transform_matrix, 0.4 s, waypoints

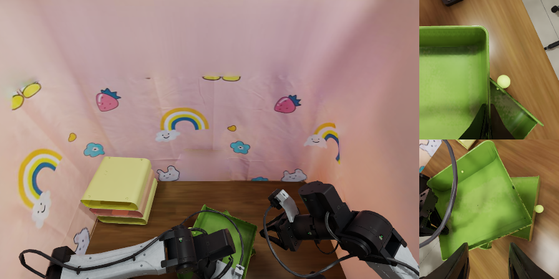R 128 -129 305, 21 64 -74, 64 -66 -39, 37. L 26 8 185, -19 -39 -90, -91 40 2, 3. Camera -71 47 878, 69 -2 -72, -1 -100 2
right matrix: 0.736 0.644 0.209 0.128 0.394 -0.659 0.641 -0.129 0.551 -0.389 -0.739 0.305; gripper: 0.037
left matrix: -0.356 -0.915 -0.191 0.026 -0.827 0.404 -0.392 0.008 0.436 0.018 -0.900 0.185; gripper: 0.003

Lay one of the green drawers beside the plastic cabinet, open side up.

right gripper: 0.036
left matrix: 0.095 -0.995 0.027 0.111 -0.898 -0.098 -0.429 0.010 0.430 0.016 -0.903 0.275; gripper: 0.000
